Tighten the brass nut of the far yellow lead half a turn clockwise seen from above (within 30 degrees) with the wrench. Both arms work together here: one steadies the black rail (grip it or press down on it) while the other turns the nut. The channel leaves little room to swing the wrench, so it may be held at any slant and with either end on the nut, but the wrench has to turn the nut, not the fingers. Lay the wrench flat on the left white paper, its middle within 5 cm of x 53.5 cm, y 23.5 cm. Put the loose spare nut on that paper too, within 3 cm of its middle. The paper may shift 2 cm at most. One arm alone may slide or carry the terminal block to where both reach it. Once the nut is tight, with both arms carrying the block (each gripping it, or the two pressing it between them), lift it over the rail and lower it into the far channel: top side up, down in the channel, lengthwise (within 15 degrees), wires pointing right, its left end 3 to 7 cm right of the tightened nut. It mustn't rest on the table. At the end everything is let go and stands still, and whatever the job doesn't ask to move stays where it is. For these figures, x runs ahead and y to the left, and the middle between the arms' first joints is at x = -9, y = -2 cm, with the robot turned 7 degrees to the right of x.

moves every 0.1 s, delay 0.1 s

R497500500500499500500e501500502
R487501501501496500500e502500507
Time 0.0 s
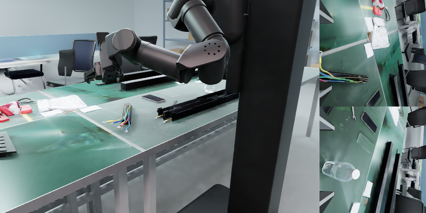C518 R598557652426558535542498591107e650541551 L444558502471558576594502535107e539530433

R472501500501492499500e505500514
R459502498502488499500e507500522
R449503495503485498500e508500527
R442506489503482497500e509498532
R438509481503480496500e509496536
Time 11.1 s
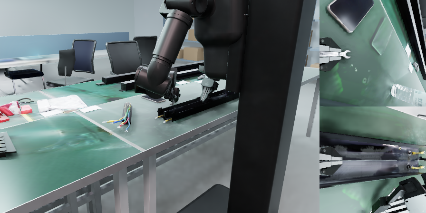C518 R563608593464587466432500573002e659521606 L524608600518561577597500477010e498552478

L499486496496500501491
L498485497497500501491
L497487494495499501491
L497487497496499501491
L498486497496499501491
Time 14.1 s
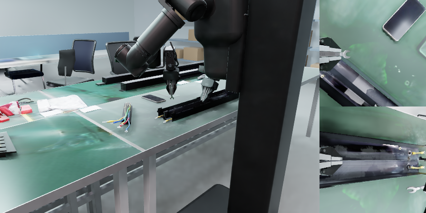C518 R563608593464587466432500573002e659521606 L518589571505599515599497487010e475538503

L494496489493501503491
L497497489493500502491
L497498489493499502491
L497499488492499502491e486477511
L496498488492499503491e487476512
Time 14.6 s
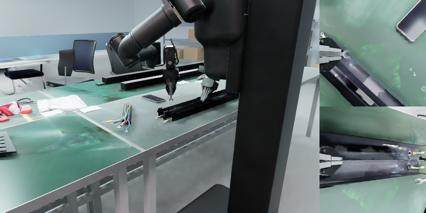C518 R563608593464587466432500573002e659521606 L517588564502600501599498489010e468528507

L495498489493500503491
L497499488493500502491
L497501489495500501491e492483507
L497501491496500501491e492482506
L496500493498500502491
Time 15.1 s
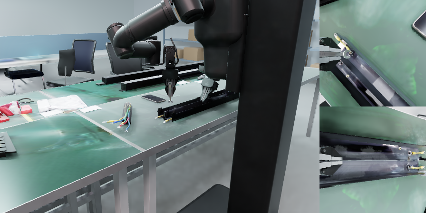C518 R563608593464587466432500573002e659521606 L515588558500599488600499490010e463520511

L499502494
L500503494499500500491e495487504
L501504493e494484507
L497502496
L499503496
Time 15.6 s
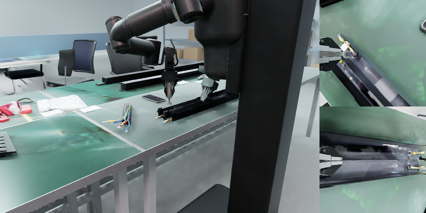C518 R563608593464587466432500573002e659521606 L514589555499599485600500491010e461514512

L501504497e497488506
L502504497e497485509
L498502499
L500502498
L502502498
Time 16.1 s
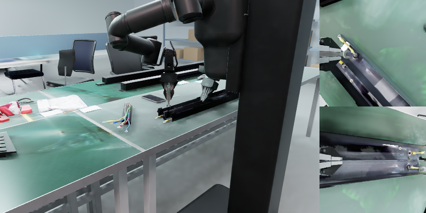C518 R563608593464587466432500573002e659521606 L514591554499599485600500491010e459510513

L502503498e499491507
L503504498e499490509
L500503501
L501503500
L501504501
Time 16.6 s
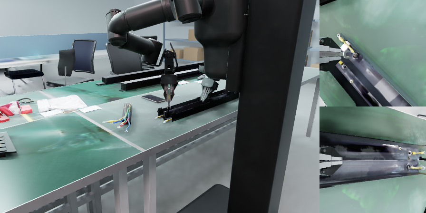C518 R563608593464587466432500573002e659521606 L514593553499599486600500491010e459508515

L502504500
L503504499e501497506
L503504499e501496507
hold
hold
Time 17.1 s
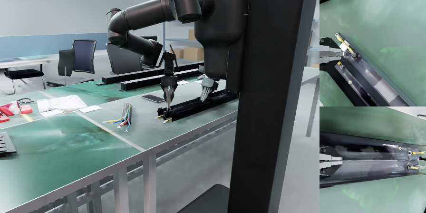C518 R563608593464587466432500573002e659521606 L514595553499599485600500491010e459507515

L502499501
L502499501
hold
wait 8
L500506499499499500491
L501511498
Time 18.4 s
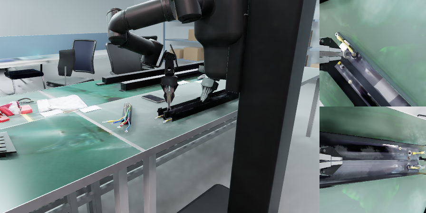C518 R563608593464587466432500573002e659521606 L514595553499599486600500491010e459507516

L501512497499498500491
L501509498
L501507500
L501505502
L501503502
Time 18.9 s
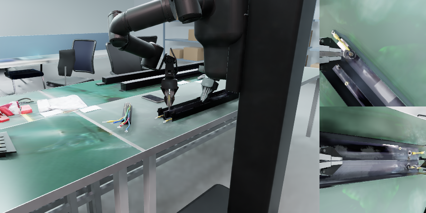C518 R563608593464587466432500573002e659521606 L515599553499599485600500492010e460509516

L499502501
L497501500
L496501500
L496501500
L496501501501508501491
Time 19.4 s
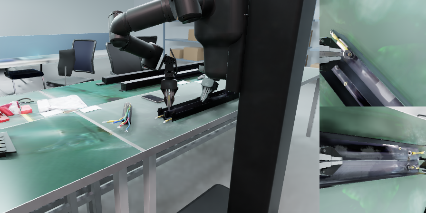C518 R563608593464587466432500573002e659521606 L514600553499599485600499492010e460509517

L496500501501515501491
L496500502501518500491
L496500502502518500491
L497500502502518500491
L497499503502518500491
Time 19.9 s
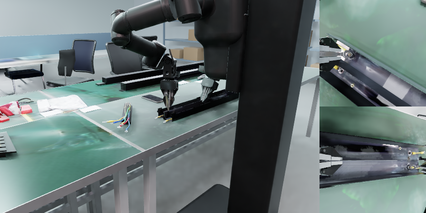C518 R563608593464587466432500573002e659521606 L513600553496599487593499464010e462508521

L498499504501518500491
L498499504501518500491
L498499504501518500491
L499498504502518500491
L500499504502518500491e503487513
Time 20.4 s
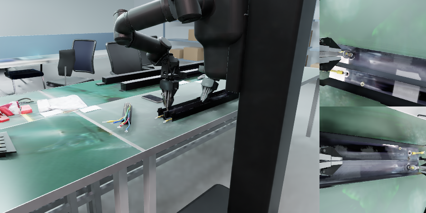C518 R563608593464587466432500573002e659521606 L512600553493599490576499435010e464507526

L500499504501518500491e503482515
L498498504501519501491
L497499503501518501491
L497499501501510501491e501483508
L496499499501503501491e500483507
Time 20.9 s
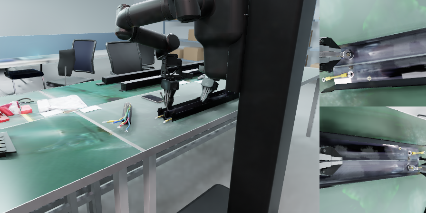C518 R563608593464587466432500573002e659521606 L513600554492599494553499415010e465502531

L495499497
L497499496
L499495498
L499492498e499487503
L499494498499492500491e498491500
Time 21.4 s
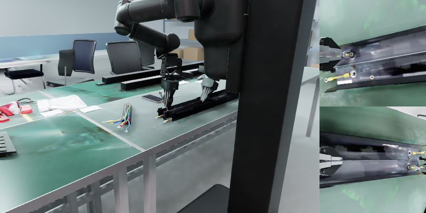C518 R563608593464587466432500573002e659521606 L512599553491599495551500414010e465498532

L498498498500484501491
L499501500500480500491
L501501499499480499491
L501501500500480500491
L501501499500480501491
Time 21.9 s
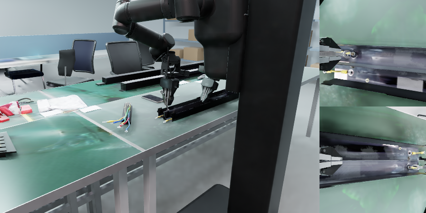C518 R563608593464587466432500573002e659521606 L512598553492599492574500432010e463498530

L501501497499480500491
L501501497498480500491
L500502498498480501491
L501502498498481501491
L501502498498481500491
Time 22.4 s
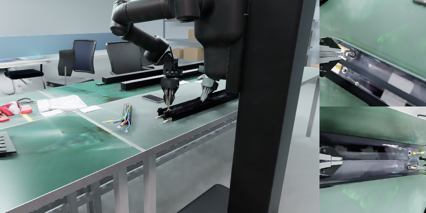C518 R563608593464587466432500573002e659521606 L514597552495599488593501462010e461499526

L501501498498480500491
L501501498498480500491
L501501498498481500491
L501501498499489500491
L501501499500497500491e499506494
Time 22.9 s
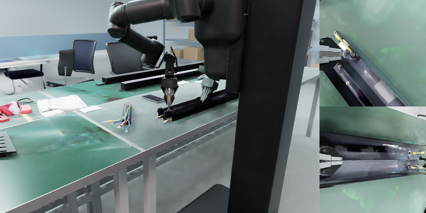C518 R563608593464587466432500573002e659521606 L514598552499599485600501495010e459501521

hold
hold
hold
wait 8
L500500500499494500491
L501500500499487500491
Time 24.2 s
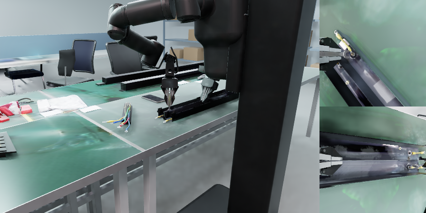C518 R563608593464587466432500573002e659521606 L515598552499599485600501498010e459503519

L501500500499485499491
L503499498499486499491
L503501499499492499491
L503503499
L501504501
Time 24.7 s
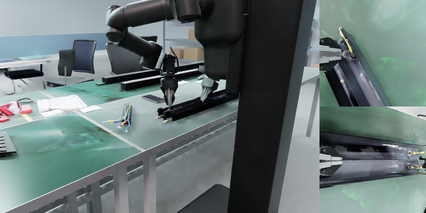C518 R563608593464587466432500573002e659521606 L515598552503599483598500518010e458504515

L501505502
L501504503
L500504504
L498501502
L497500500
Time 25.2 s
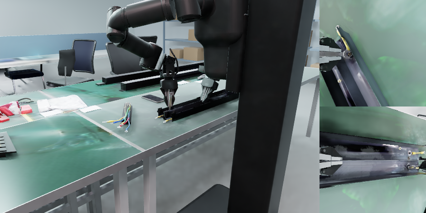C518 R563608593464587466432500573002e659521606 L515600553504598483598499518010e458505516

L496500500
L496500500
L496500501501508501491
L495500501502516501491
L495500502502519502491
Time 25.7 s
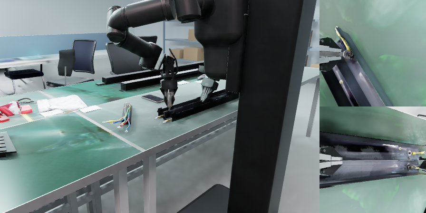C518 R563608593464587466432500573002e659521606 L515600553503599483600499509010e459504517

L496500503502520502491
L496500503502520501491
L496500503502519501491
L496500503502519501491
L496500503502520500491
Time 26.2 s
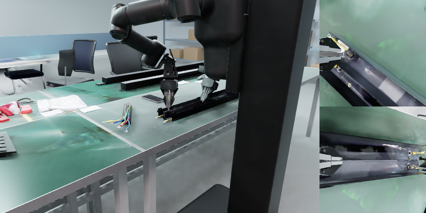C518 R563608593464587466432500573002e659521606 L514600553497599486596499474010e461502524

L496499504502520500491
L497498504502520500491
L498498505502520501491e505502507
L498498505502520501491e505502507
R500500498 L501499505501520499491
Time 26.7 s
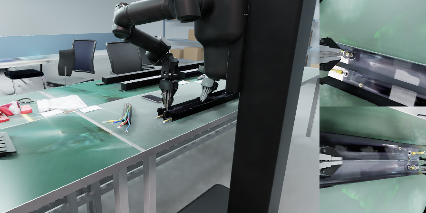C518 R563608593464587466432500573002e659521606 L512600553493599490580500441010e463501528

R500500498 L501498505501520499491
R500500498 L501498505501520500491
R500500498 L501498505501520500491
R500500498 L500498502501511500491
R500500498 L499498499501503500491e500487505
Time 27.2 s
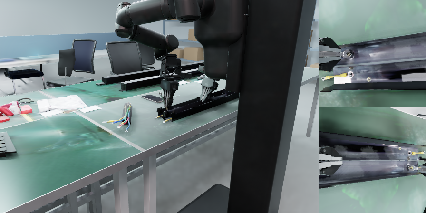C518 R563608593464587466432500573002e659521606 L512600554492599493556499417010e465500531

R500500498 L498498497e500487504
R500500498 L498498496
R500500498 L500495497
R500500498 L500492498
R500500498 L501494498500492500491
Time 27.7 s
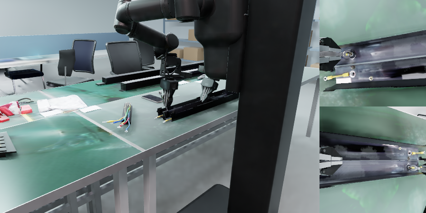C518 R563608593464587466432500573002e659521606 L511599553491599494555500417010e464497532

R500500498 L501497497500484501491
R500500498 L502500498500481500491e497502495
R500500498 L502500499500481500491
R500500498 L499500498499481501491
R500500498 L500501498499481500491
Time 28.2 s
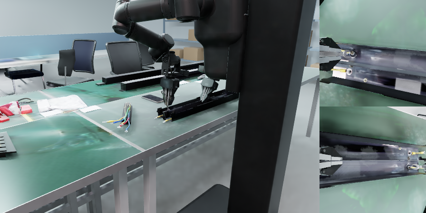C518 R563608593464587466432500573002e659521606 L513598552493599492577500436010e463498529

R500500498 L501501498499481500491
R500500498 L501501497499481500491
R500500498 L502501498498481501491
R500500498 L502501498498481501491
R500500498 L502501498498481500491
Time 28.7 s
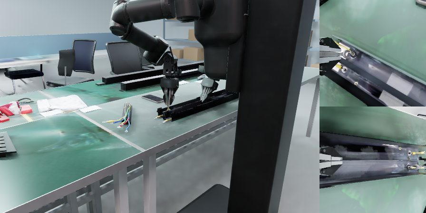C518 R563608593464587466432500573002e659521606 L514598552495599488594501466010e461499525

R500500498 L502501497498481500491
R500500498 L501501498499489500491
R500500498 L501501498
R500500498 L502500498
R500500498 L502500498
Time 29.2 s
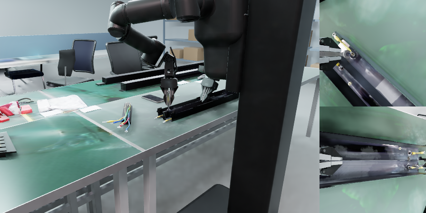C518 R563608593464587466432500573002e659521606 L514598552497599486599501486010e459500522

R500500498 L502500498
R500500498 L502500498
R500500498
R500500498
R500500498
R500500498
R500500498
R500500498
R500500498
R500500498 L499500501500494500491
R500500498 L498500501499488500491
R500500498 L498500501499486500491
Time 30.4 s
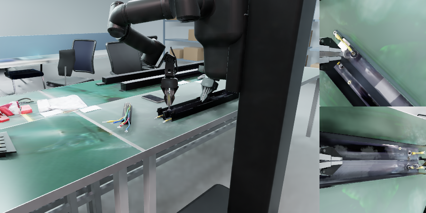C518 R563608593464587466432500573002e659521606 L514598552499599485600500492010e459500521

R500500498 L500500501499485500491
R500500498 L501500501499485500491
R500500498 L501500501499485500491
R500500498 L501501501500492500491
R500500498 L500503501
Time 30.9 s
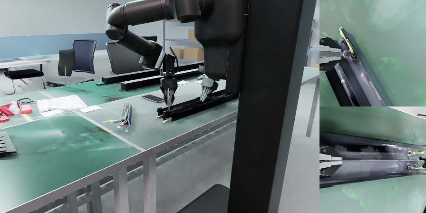C518 R563608593464587466432500573002e659521606 L514598552503599483599500517010e458502516

R500500498 L500504503
R500500498 L499504504
R500500498 L499503504
R500500498 L498502505
R500500498 L497501504
